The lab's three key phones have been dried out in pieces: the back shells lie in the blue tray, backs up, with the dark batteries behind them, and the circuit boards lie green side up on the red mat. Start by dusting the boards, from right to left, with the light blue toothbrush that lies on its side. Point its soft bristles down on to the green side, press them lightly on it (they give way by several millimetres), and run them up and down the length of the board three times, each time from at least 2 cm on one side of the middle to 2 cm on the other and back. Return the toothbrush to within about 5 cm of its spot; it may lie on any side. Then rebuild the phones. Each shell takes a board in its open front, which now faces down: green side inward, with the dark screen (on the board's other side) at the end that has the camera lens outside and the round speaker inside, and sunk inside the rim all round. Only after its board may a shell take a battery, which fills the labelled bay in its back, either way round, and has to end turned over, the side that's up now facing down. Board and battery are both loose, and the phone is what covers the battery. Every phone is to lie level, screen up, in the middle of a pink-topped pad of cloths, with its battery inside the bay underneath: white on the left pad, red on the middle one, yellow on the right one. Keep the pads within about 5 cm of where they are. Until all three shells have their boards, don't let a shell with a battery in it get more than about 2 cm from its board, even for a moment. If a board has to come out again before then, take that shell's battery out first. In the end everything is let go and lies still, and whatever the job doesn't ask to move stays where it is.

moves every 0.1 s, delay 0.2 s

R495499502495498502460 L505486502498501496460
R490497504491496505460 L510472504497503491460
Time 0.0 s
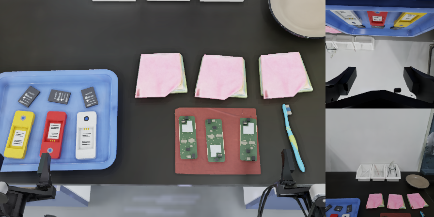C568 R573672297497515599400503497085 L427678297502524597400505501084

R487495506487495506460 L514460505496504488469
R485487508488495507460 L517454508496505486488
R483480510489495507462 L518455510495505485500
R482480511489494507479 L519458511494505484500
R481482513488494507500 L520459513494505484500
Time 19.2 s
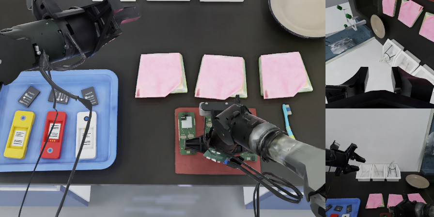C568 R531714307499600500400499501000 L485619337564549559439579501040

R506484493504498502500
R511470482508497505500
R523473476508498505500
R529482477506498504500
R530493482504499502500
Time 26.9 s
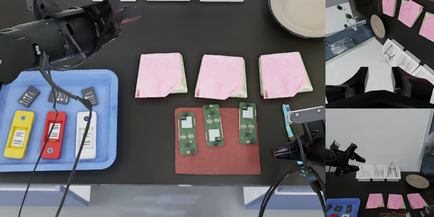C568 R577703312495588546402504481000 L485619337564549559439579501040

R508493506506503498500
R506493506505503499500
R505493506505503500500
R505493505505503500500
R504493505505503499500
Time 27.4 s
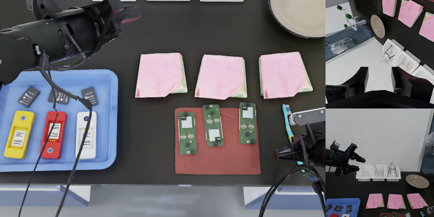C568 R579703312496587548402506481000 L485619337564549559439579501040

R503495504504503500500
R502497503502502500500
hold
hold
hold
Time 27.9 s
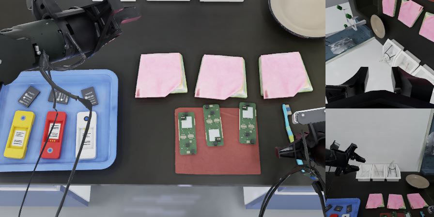C568 R580701313497586552402507484000 L485619337564549559439579501040

R501504501499500500540
R500508500497500500540
R500513500494500501539
R500518499492500502519
R499519500491499502506
R500517501492500502500
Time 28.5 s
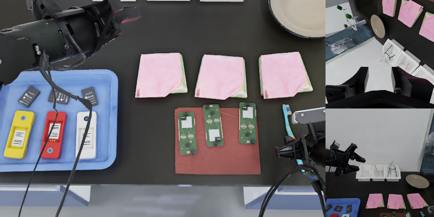C568 R580704313497587549401506484047 L485619337564549559439579501040

R500512502494500501500
R500510502495500501500
R500509502495500501500
R499510501495499501500
R499508501496499501500
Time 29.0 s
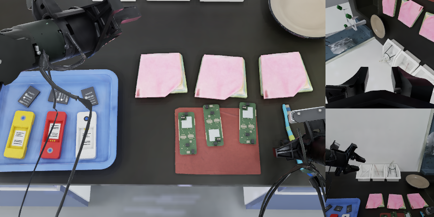C568 R580709313496591541401502484050 L485619337564549559439579501040

R499508500496499501500
R499508500496499501500
R499507501496499501500
R499504501497499501500
R498502501
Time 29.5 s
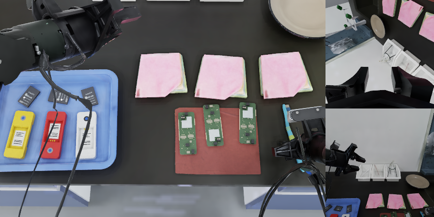C568 R580712313495593537401501485050 L485619337564549559439579501040

R498501500
R498501499
R498501499
R498502499
R498502498
R498501497
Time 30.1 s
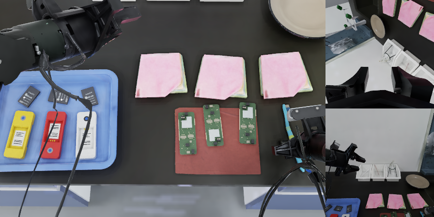C568 R580713313495593537401501485050 L485619337564549559439579501040

R499500498
hold
hold
hold
R500501500
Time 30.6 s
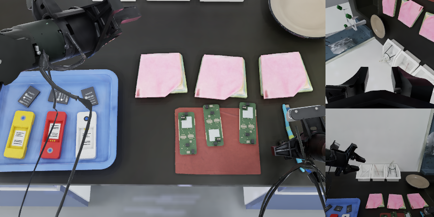C568 R580713313494593535401499484050 L485619337564549559439579501040

R500502500499500500500
R500502500
R500502500
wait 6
R500500499500499500460 L502515498500501507500
R500499499501499499460 L505530497499502514500
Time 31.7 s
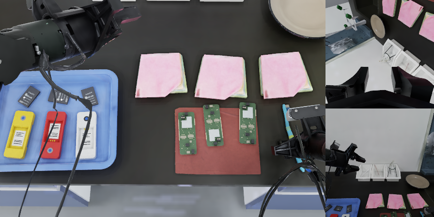C568 R580713313494593535401500484050 L485619337564549559439579501040

R500499499501500499464 L505533497498501515500
R500499499501500500484 L503540497498501518500
R500499499501500500490 L502544496498501520500
R501499498501500500490 L500534497499501516500
R501499498500501500490 L499534498501501518500
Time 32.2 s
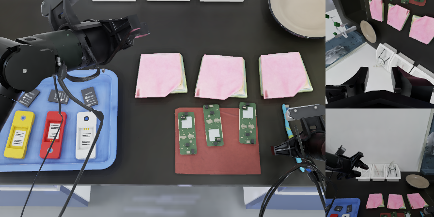C568 R580713313494594535401500483011 L488629335558559556427568503040

L499535497502502520500
R500484501507501499490 L499536496504503522500
R499469503513501498490 L498534497505503522500
R499464505515501498490 L497526499505502519500
R493464513512504503490 L496521500506502518500
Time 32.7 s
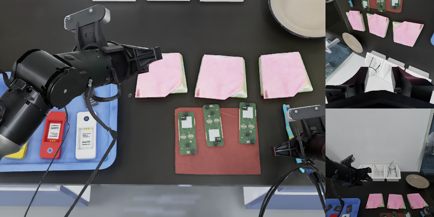C568 R580711313494592538401501484011 L490642332545571554413549508040

R486466519509506508490 L495519500507502517500
R482465523507507511490 L495519499507503518500
R478463528505508514490 L496518500509504519500
R475464530503509516490 L496517500510505520500
R477470527501509515490 L495514501510504518500
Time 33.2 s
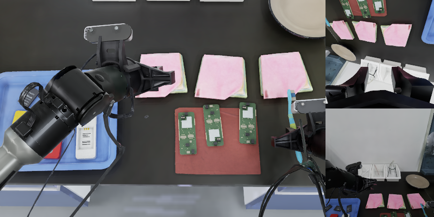C568 R576699317492586550401496490011 L492650330534575556406530516040

R474473526499509516490 L496512502511504518500
R471475526496510517490 L497511502512505518500
R474478523497508515490 L496508502511505517500
R472477523496509516490 L497506502513505517500
R469476523494508516490 L498505502515506518500
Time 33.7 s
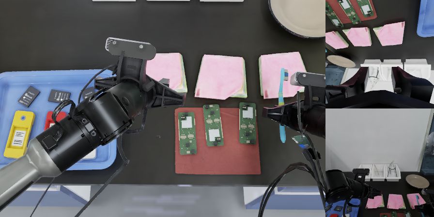C568 R566689327480585550403476502011 L494655328526574562404511527040

R471478521495508515490 L497503503514505516500
R469477519494508515490 L499502503514506516500
R465476519493508516490 L500500502516507516500
R469477516494507514490 L499499502515506515500
R466475515493508514490 L501497502516507515500
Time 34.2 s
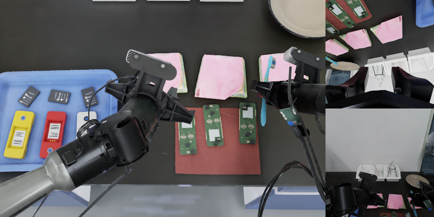C568 R555683333470585544410460516011 L498658325522569568407493537040

R463473514491508515490 L503495501517507516500
R466475512492507513490 L501495502516506515500
R464474510491507513490 L503493500517507514500
R461473508490508514490 L504492499519508514500
R465474507491507513490 L503491500518507513500
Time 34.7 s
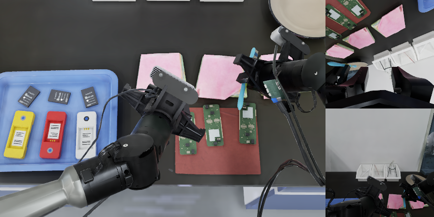C568 R543677339461585536420450532011 L504659322525562574415477547040

R465474504491506512490 L504490500518506512500
R467475502491506511490 L503489500518506511500
R467475501492505510490 L501489500517505511500
R471476500493504509490 L499489502516504510500
R480479499497502507490 L498488503516503509500
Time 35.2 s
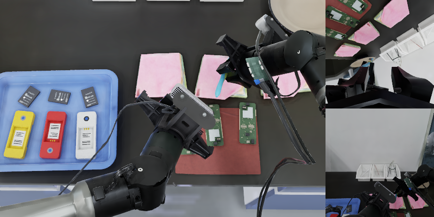C568 R531673341454585527430447547011 L511659318531554578425464555040

R488482499500501506490 L497488503515502508500
R492484499502500505490 L496488503515501507500
R493484500502500504490 L495487504514500507500
R493484500502500504490 L494487506514500507500
R493484500502500504490 L494487506514500507500
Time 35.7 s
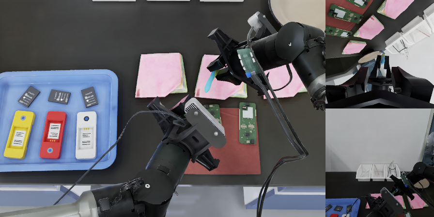C568 R527671341452584523433447553011 L516659314537549579432457559040

R494486500503500503490 L494487506514500506500
R496490499 L492487507514499506500
R498492499 L490487509512497505500
R499494500 L488487510511496505500
R500497500 L487487511511495504500
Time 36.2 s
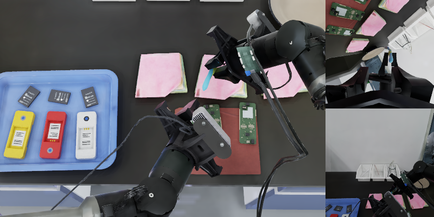C568 R526669341450583524435445552011 L519659312541546579437452561040

L486486512511495504500
L486486512511495504500
L487487511510495504500
L488489509508495503500
L491491507506496502500
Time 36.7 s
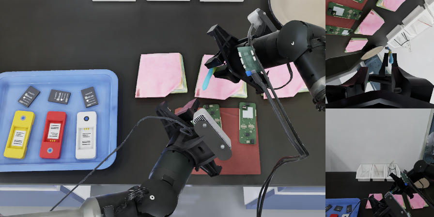C568 R525667341449582525435444552011 L518658313540544581437449559040

L494494504504498501500
L497496502
L498498501
L499498500
hold
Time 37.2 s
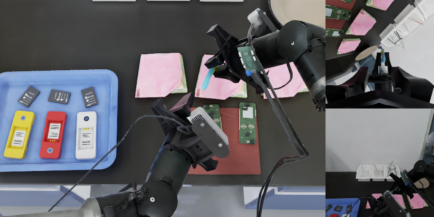C568 R525667341449582525435444552011 L516656315537539584437444554040

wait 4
L504504510
L508508520
L508508518
L511510520
L511509519
L512508520
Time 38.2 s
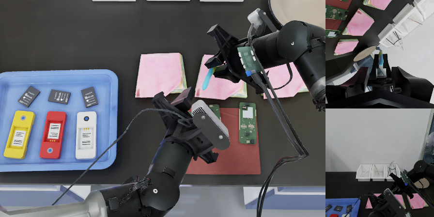C568 R525667341449582525435444552011 L517657319536539585437443553040

L509506514
L508504512
L507503511
L506503512
L506502512
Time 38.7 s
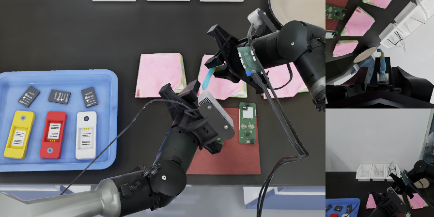C568 R525667341449582525435444552011 L520661324536539585437443553040

L505502511
L505502511
L505502510
L504500508
L503499505
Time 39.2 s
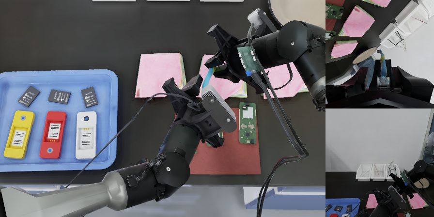C568 R525667341449582525435444552011 L521662328536539584438443553040

L502498504
L502497503
L502497503
L502497503
L501498503
hold
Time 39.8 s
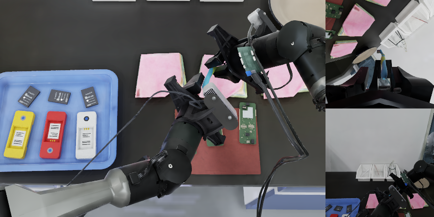C568 R525667341449582525435444552011 L522662329537539584437443553040

hold
hold
L500501499500500500460
L500501499500500500460
L500501500500500500474
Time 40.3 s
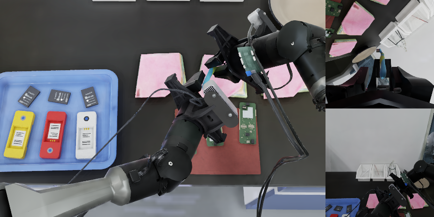C568 R525667341449582525435444552011 L522662329537539584437444554033

R499498501 L501502498500500500489
R499498501 L501502498500500500489
R499498501 L501501498500500500489
R499498501 L501502499
R499498501 L501501499
R499498501 L501501499
R499498501
R499498501
hold
L501502499
L501502499
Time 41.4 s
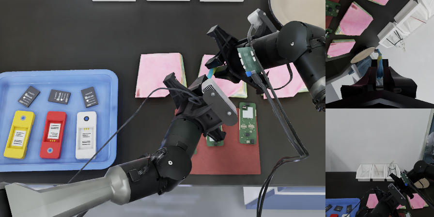C568 R526668341450583525435445552011 L521662330536538585436444552011

L501502499
L501502499
L501502499
L501502499
L501502499
L501502499
L501502499
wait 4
R500500500500500500524
R500500500500500500524
R500500500500500500518
R501502499 L497498502
R501502499 L496497502
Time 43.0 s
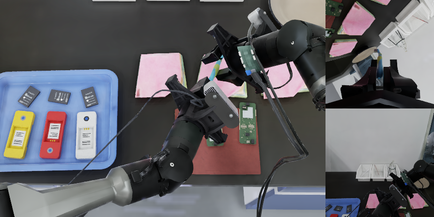C568 R525667341449582525436444552033 L523662329537539584437444553011

L496497502
L496498502
L497498502508508520490
L497498502516516539490
R500501498501500499500 L497497502523523554490
R498501497502502498500 L498496502525525558490
R497501496503503497500 L498496502525525559490
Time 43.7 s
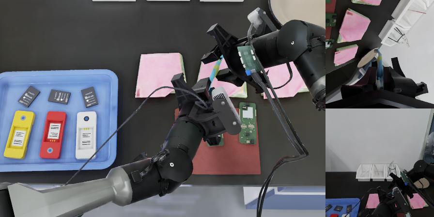C568 R525667341449582525435444552034 L522663329537539584459426553011

R498500496504504497500 L499494502525525559490
R498500495504504496500 L499494502526525559490
R498500495504504496500 L499494502525525559490
R499501495504505496500 L499494502517517539490
R499501496504505496500 L499494502510509520490
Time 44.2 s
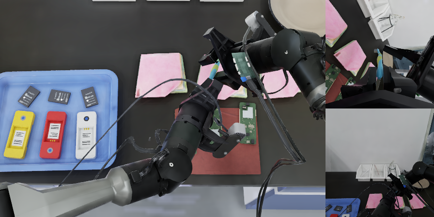C568 R524667340452583530435444552034 L522663329536540584546414521011

R499501496505505496500 L499494502503502505490
R499502497505504496500 L499494502
R500501499504503497500 L499493502
R502502501503502497500 L499493502
R503502502502501498500 L499493502
